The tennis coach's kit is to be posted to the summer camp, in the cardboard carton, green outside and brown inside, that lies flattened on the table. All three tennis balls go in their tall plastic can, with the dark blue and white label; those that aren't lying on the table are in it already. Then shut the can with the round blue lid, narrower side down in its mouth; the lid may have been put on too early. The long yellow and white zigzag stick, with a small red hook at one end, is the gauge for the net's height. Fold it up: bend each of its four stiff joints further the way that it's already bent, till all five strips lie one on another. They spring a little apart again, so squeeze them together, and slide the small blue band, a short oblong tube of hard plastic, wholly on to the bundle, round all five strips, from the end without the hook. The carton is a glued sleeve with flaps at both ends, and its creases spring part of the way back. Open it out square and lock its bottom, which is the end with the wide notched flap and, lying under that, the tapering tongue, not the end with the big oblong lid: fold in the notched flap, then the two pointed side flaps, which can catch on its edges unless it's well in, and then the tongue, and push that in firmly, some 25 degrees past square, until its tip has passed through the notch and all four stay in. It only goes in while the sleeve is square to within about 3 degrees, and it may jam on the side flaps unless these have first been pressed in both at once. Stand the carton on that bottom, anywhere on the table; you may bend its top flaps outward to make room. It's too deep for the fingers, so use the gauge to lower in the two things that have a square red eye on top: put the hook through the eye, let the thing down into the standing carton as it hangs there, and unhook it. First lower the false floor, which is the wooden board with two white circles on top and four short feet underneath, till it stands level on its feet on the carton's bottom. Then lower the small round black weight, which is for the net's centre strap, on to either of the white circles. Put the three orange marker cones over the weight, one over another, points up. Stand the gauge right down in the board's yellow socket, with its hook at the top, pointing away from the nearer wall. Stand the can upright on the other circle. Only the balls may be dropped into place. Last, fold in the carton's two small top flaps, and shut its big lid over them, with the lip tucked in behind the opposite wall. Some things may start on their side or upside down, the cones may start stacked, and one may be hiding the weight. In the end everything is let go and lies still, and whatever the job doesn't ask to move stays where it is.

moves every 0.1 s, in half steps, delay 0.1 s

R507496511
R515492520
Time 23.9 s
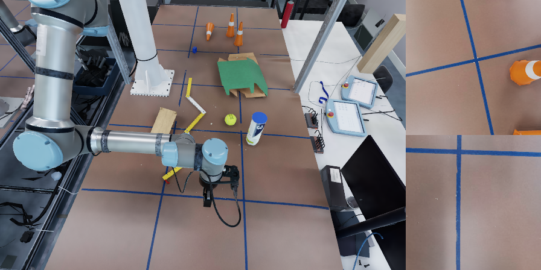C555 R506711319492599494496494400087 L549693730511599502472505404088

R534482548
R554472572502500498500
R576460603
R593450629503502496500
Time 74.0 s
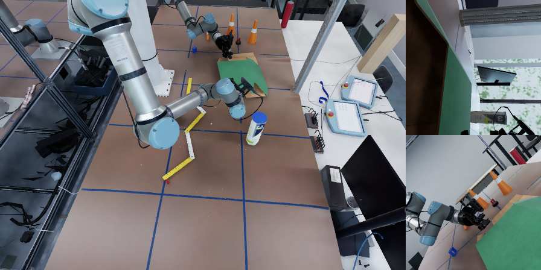C555 R545705490500519598573567487000 L552728575545517412504401483030

R496504501 L492546535521488493500
L497526521514492496500
L497514510508496497500
L499506504
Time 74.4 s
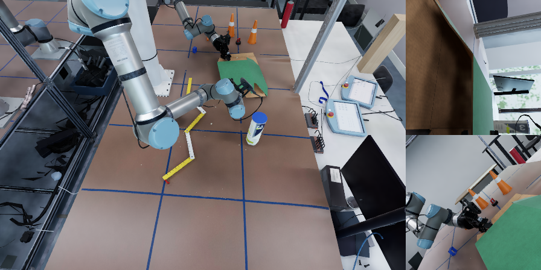C555 R544705490500519598573567487000 L551734579550523417503403475030

hold
hold
hold
hold
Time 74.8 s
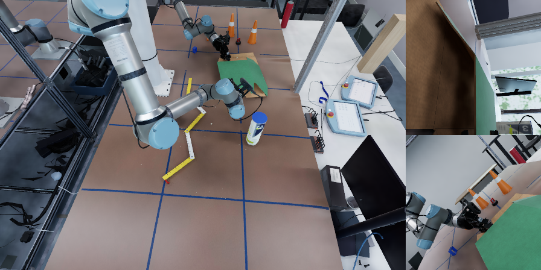C555 R544705490500519598573567487000 L551734579551524417503404474030

hold
L509502489
L516506480
L527512462
L536516449
L537516447
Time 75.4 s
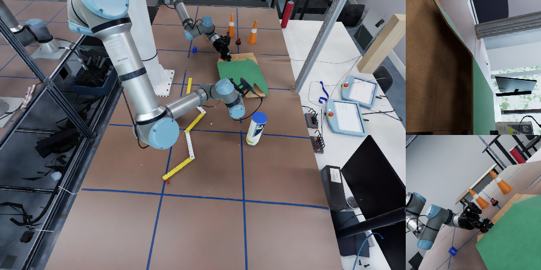C555 R544705490500519598573567487000 L553735576551524417502404474030

L534514449
L526506464492500501495
L517496478484500500495
L510484487467500498483
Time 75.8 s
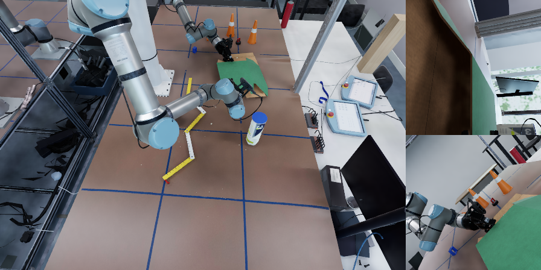C555 R544705490500519598573567487000 L556736571550523417503403475030

L507476493455500496483
L504476498455500496480
L500478500459500497483
L500484502471500498489
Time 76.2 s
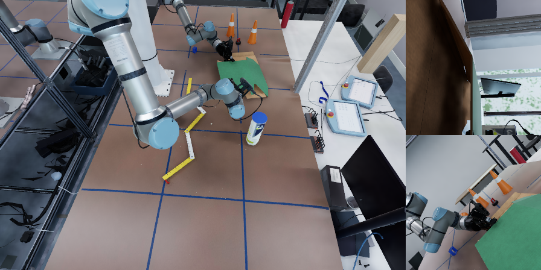C555 R544705490500519598573567487000 L557733570551507414501400492013

L500490502482500498495
L500496502490500499490
L500498502496500501492
L500500502498500500492
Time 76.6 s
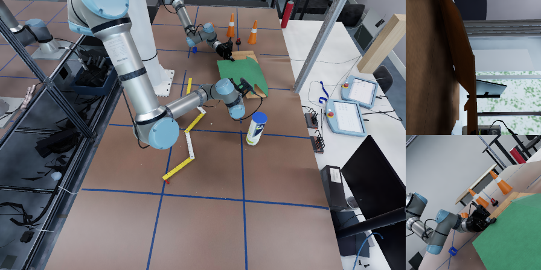C555 R544705490500519598573567487000 L557732570551501414500400499008

L500500502498500500492
L500502502498500500495
hold
hold
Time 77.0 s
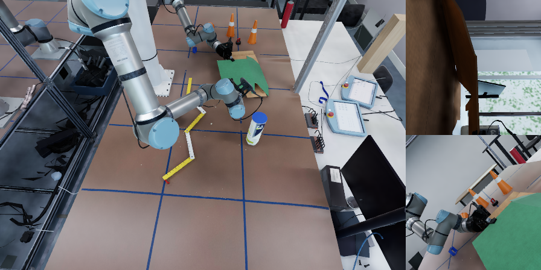C555 R544705490500519598573567487000 L557732570551500414500400500004

hold
hold
L496486502501502506496
L491472507500502512496
L480436517500506528496
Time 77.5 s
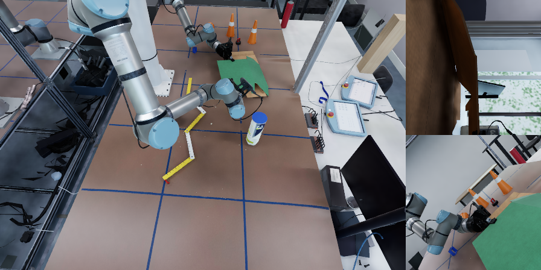C555 R544705490500519598573567487000 L557732570551501414502400500004

L475404525497508543496
L468368536498514563496
L465340543496516579496
L470332546498518591496
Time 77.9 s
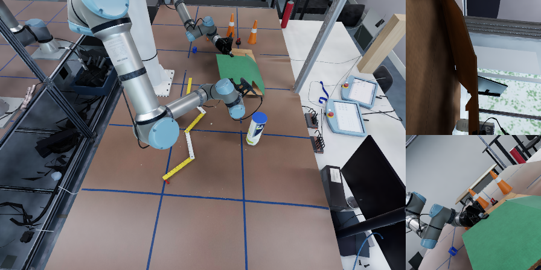C555 R544705490500519598573567487000 L554720573546509412521402501004

L476334547499520599496
L490354544503520604496
L499374540506520606496
L513406535508520606496
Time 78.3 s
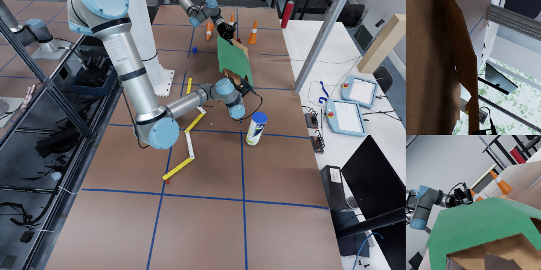C555 R544705490500519598573567487000 L552702578530525408559419498004

L520430528509520604496
L525456523510518593496
L529478520511516585496
L524492515511514569496
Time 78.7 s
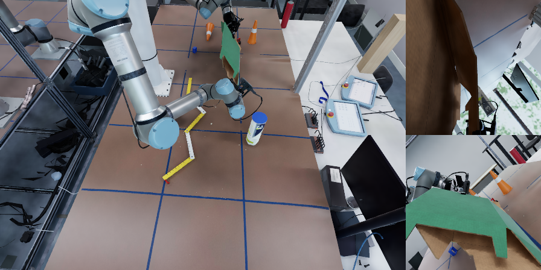C555 R544705490500519598573567487000 L554694581509536407586451489004

L522500511509512555496
L515512508507508535496
L513520506505504520496
L509524505500502498496
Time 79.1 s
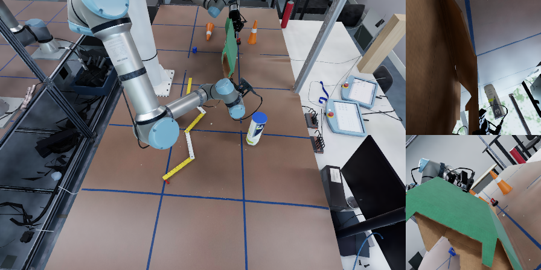C555 R544705490500519598573567487000 L556695582497540409594471484004

L506526503498500482496
L504528501496500468496
L502534500493500459496
L502538500492500455496
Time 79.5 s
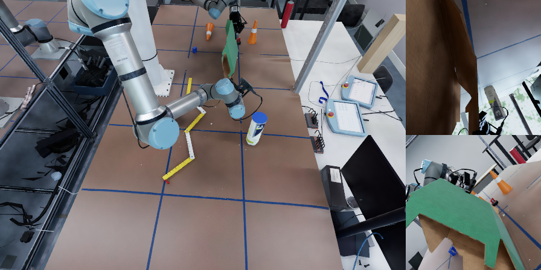C555 R544705490500519598573567487000 L557698583500539408592463484004

L500540500492500453496
L498540500494500454496
L498540500494500456496
L498542502495500460496
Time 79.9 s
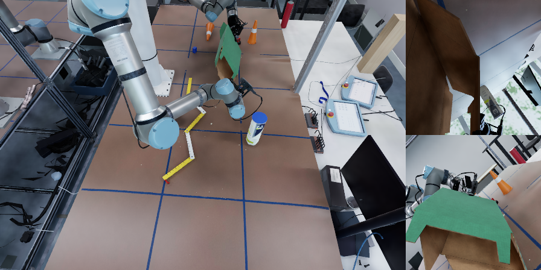C555 R544705490500519598573567487000 L557702582507535407583445486004

L498542502495500462496
L500542502495500464496
L500542502495500464496
L500540500496500468496
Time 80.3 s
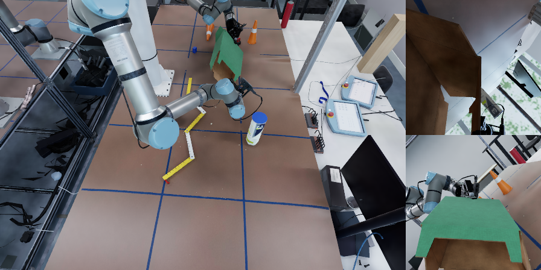C555 R544705490500519598573567487000 L557707582513531406573433487004

L498536500496500470496
L498528500497500480496
L498520502498502486496
L498512502499502492496
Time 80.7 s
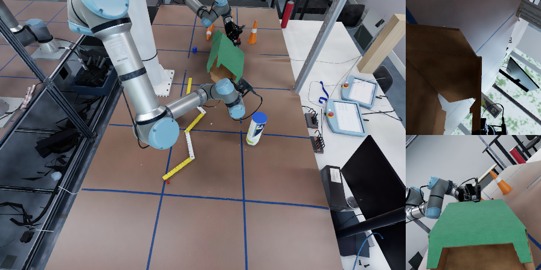C555 R544705490500519598573567487000 L558711582516528405565425489004

L498508502
L498506502
L498504502
L498504502
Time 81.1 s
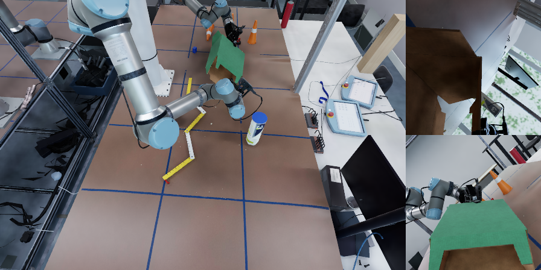C555 R544705490500519598573567487000 L558711582516527405563423489004

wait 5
R502500512499500496500
R501500526
R503498558498502488500
R503498586498502484500
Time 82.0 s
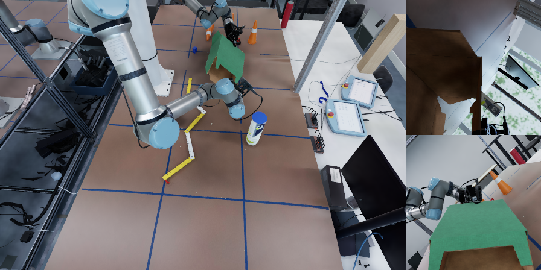C555 R544705492500519598574566487000 L557712582516527405563423489004

R507500614498502484500
R509500632498502486500
R511502630499500490500
R512506622499500494500
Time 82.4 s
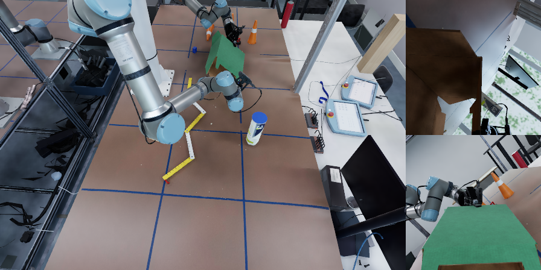C555 R545705505502520598578561486000 L557712582516527405563423489004

R509506600
R508506578
R499514557
R489522540
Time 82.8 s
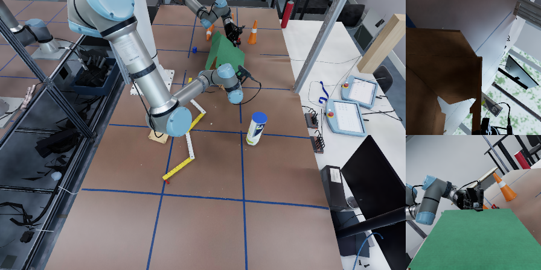C555 R547706516502520598579560486000 L557712582516527405563423489004

R478536533
R470548530
R471548540
R474546552
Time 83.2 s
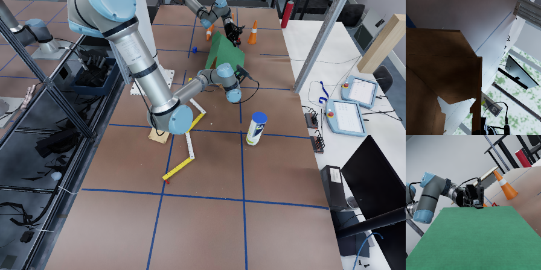C555 R544710520503520598579560486000 L557712583516527405563423489004

R482536561
R491526568
R496518563
R499512557
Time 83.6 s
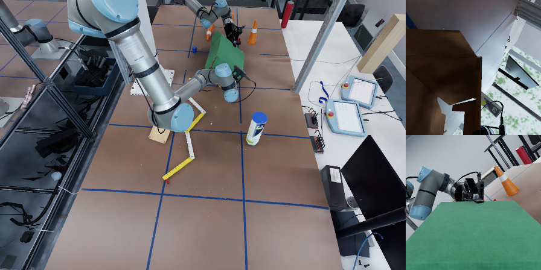C555 R543714527503520598579560485000 L557712583516528405563423488004

R496506529 L499496496
R492502501 L499494494
R482498456 L499494494
R473496417 L499494494
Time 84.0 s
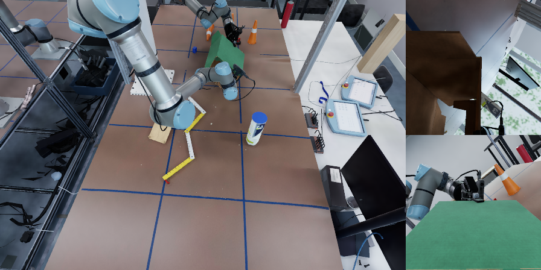C555 R542715529503520598579560486000 L557712583516528405563424488004

R463496382 L499494494
R459494358 L499496496
R448490366 L499496496
R438488379498500500500 L502496498
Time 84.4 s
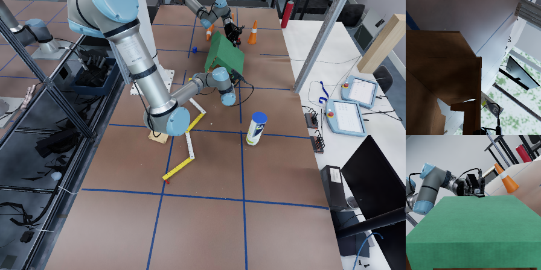C555 R537715515502520598579560486000 L557712583516528405563424488004

R412480413494496501500
R390474442490494501500
R365468467488492502500
R345466488486490502500
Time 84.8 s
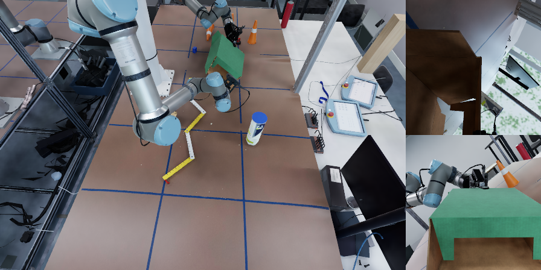C555 R527713505501523597579560485000 L557712582516528405563424488004

R351466499486490502500
R361468504488490502500
R392474524490492501500
R421480541494494501500
